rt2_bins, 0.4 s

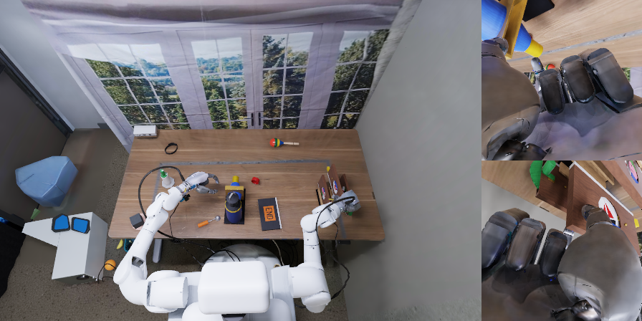R 421 -531 173, 37 -5 -93, -1 100 -5, 9, tips -39 -159 223, -38 -176 223, -17 -149 123, 4 -150 118, 19 -160 112. L 532 91 159, -7 -57 -82, 99 -13 0, 37, tips -71 136 224, -70 183 225, -35 144 125, -13 145 122, 3 153 113. Camera -113 -18 1442, 53 -2 -85, -7 -100 -2

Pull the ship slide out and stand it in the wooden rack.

0 121 122 94 133 132 124 255 128 128 128 128 128 128 128 128 128 128 128 128 128 128 128 128 128 128 128 128 128 147 128 128 128 128 128 128 128 128 128 128 128 128 128 128 128
